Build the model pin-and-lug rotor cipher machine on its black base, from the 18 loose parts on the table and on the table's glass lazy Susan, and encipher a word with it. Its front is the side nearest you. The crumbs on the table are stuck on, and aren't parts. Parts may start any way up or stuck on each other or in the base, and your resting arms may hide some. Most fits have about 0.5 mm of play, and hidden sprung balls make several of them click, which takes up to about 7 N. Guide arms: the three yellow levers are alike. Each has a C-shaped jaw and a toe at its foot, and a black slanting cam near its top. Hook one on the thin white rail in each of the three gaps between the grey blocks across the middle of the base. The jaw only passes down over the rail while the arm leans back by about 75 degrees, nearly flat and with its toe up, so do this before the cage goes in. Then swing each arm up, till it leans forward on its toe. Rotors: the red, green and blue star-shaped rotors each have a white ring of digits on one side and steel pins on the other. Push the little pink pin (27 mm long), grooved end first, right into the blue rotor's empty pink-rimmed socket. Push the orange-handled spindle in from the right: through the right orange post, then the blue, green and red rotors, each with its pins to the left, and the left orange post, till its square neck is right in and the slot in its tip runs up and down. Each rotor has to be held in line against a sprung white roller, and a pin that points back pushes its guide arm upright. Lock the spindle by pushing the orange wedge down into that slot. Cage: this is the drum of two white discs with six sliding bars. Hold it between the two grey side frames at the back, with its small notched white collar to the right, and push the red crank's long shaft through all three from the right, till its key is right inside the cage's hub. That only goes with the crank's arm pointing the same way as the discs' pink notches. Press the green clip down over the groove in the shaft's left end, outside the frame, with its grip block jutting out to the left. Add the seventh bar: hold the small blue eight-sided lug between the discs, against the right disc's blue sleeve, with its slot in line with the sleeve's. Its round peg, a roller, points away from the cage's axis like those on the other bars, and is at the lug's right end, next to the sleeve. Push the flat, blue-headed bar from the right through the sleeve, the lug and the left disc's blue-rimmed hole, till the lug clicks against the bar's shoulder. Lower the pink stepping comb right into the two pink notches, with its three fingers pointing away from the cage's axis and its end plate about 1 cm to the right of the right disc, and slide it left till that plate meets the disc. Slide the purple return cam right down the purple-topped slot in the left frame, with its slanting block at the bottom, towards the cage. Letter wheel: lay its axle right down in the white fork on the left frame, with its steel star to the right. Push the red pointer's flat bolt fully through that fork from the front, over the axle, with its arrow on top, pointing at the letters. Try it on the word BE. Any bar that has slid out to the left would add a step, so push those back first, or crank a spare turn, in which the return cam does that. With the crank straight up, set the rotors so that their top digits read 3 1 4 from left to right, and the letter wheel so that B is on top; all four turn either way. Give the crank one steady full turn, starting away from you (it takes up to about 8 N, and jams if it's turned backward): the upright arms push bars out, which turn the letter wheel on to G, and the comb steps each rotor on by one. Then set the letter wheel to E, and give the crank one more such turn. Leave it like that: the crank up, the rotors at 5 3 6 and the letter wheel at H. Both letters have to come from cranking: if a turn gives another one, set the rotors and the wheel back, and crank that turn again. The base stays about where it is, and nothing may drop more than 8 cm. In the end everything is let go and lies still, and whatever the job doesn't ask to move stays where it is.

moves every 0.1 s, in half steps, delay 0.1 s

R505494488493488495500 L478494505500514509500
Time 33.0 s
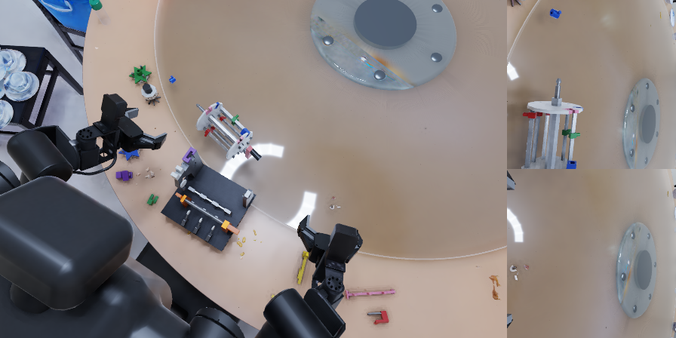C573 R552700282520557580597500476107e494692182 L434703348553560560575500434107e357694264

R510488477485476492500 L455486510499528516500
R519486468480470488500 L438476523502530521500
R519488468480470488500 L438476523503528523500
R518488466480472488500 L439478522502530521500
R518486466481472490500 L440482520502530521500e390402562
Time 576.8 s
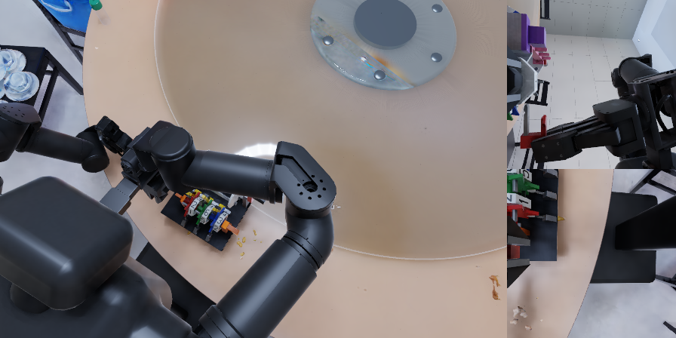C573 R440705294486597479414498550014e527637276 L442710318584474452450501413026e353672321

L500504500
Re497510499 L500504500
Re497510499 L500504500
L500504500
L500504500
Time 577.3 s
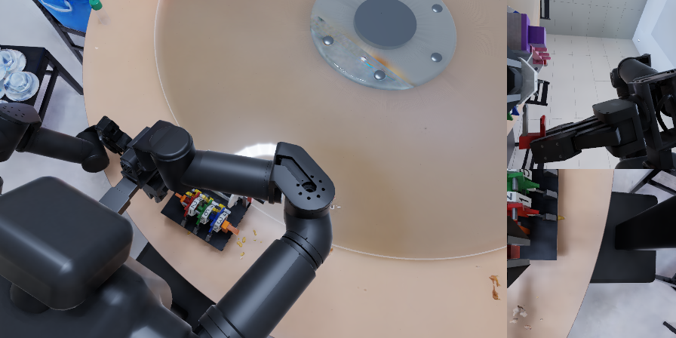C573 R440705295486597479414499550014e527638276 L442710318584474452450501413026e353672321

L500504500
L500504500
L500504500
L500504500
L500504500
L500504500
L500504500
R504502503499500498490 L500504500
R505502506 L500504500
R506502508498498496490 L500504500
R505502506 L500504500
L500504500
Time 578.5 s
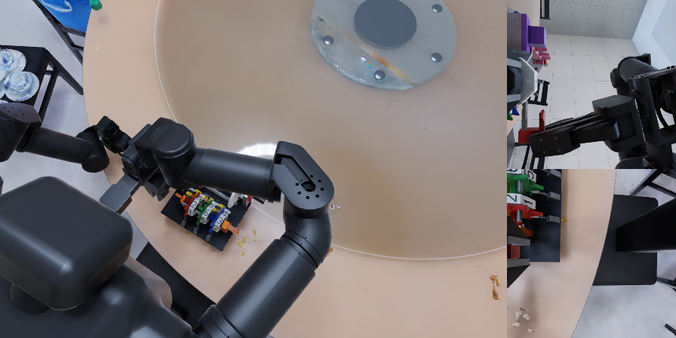C573 R441705296488597478413501550014e526638277 L442710318584474452450501413026e353672321

L500504500
L500504500
L500504500
L500504500
L500504500
L500504500
L500504500
L500504500
L500504500
L500504500
L500504500
L500504500
R501498502 L500504500
R503498505 L500504500
R504498507 L500504500
R505498509 L500504500
R505498509 L500504500
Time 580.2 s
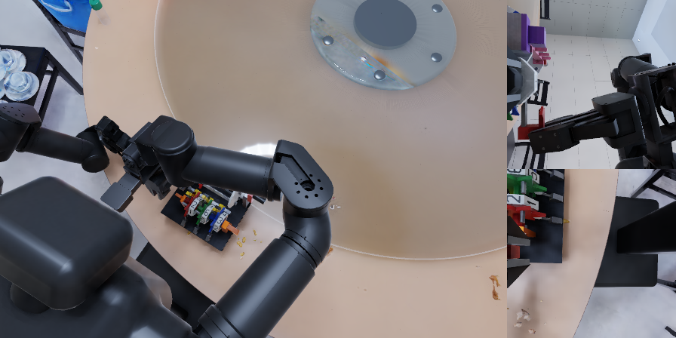C573 R441705297489597478413501549014e526638277 L442710318584474452450501413026e353672321

R505498509 L500504500
R505498509e502514495 L500504500
R505500509e502516495 L500504500
R501500506 L500504500
L500504500
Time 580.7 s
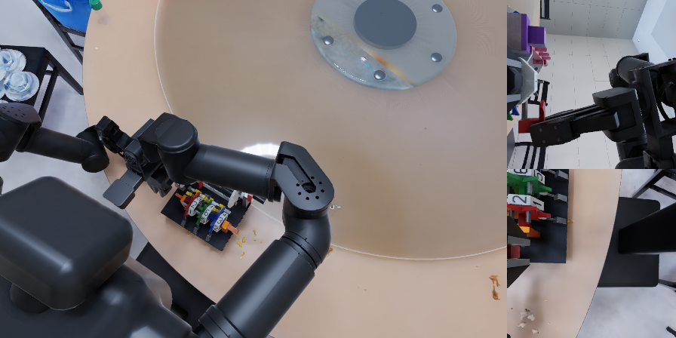C573 R442705299489597478413501550014e527639276 L442710318584474452450501413026e353672321

L500504500
L500504500
L500504500
L500504500
L500504500
L500504500
L500504500
L500504500
L500504500
L500504500
L500504500
R504500507 L500504500
R509500513 L500504500
R509500513 L500504500
R505500509 L500504500
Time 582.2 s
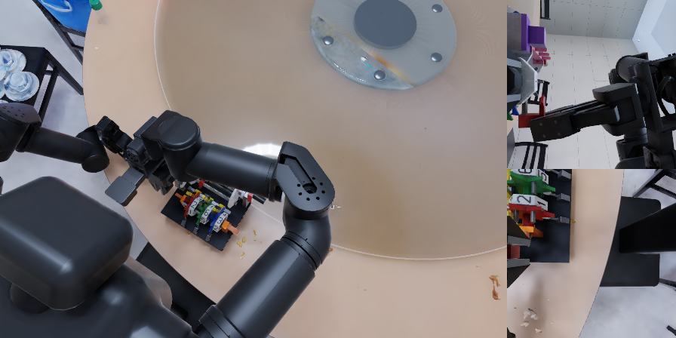C573 R443705301488597478413501550014e527639276 L442710318584474452450501413026e353672321

R504500507 L500504500
R504500507 L500504500
R504500507 L500504500
R505500506 L500504500
R505500506 L500504500
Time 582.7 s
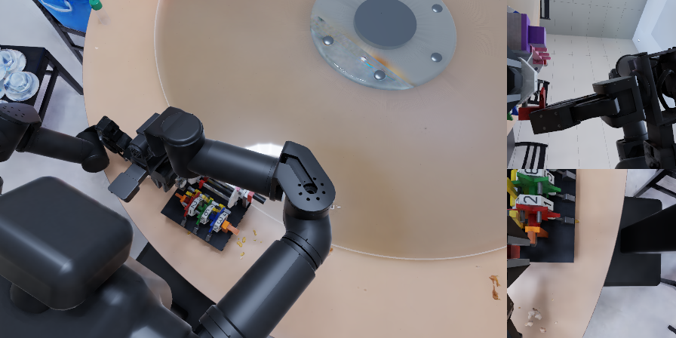C573 R444705302488597478413501550014e527639276 L442710318584474452450501413026e353672321

R504500507 L500504500
R504500507 L500504500
R504500507 L500504500
R504500507 L500504500
R504500507 L500504500
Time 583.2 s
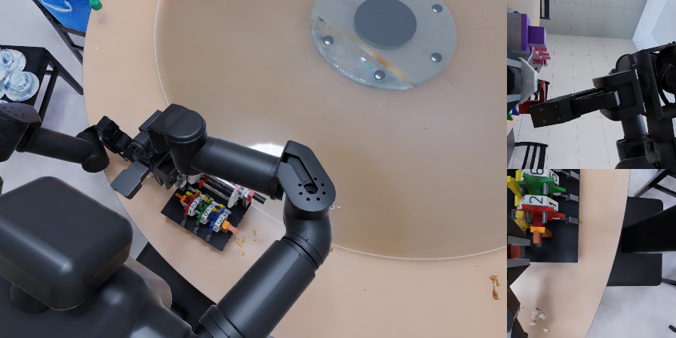C573 R445705304488597478413501550014e527639276 L442710318584474452450501413026e353672321

R504500507 L500504500
R504500507 L500504500
R505500506 L500504500
R505500506 L500504500
R506500508502502499490 L500504500
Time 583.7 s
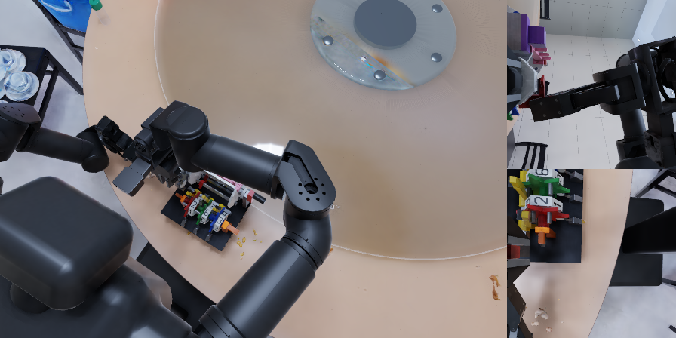C573 R446705305488597478413501549014e527639276 L442710318584474452450501413026e353672321

R508498512 L500504500
R508498512 L500504500
R507500510 L500504500
R506500511 L500504500
R506498511 L500504500
R507498510 L500504500
R507500510 L500504500
R506500511 L500504500
R506498511 L500504500
R507498510 L500504500
R507500510 L500504500
R506500511 L500504500
R506498511 L500504500
R507498510 L500504500
R505500506504502498514 L500504500499500503517
R504500503504502498514 L500502500499500503517
R502500499501502497512 L500500500498500501515
R498502496499500498505 L500496500499500498505
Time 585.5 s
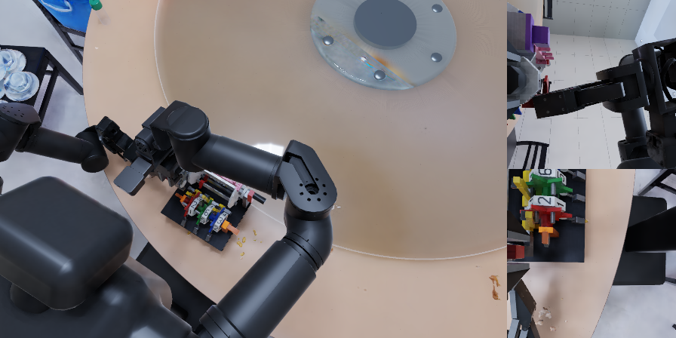C573 R446705306488597480414500551025e527639276 L441711318584475452450499413041e353672321

R500502496
R503502496
R503502496
R503502496
R503502496
R503502496
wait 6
R503486501
R505470504
R506458508
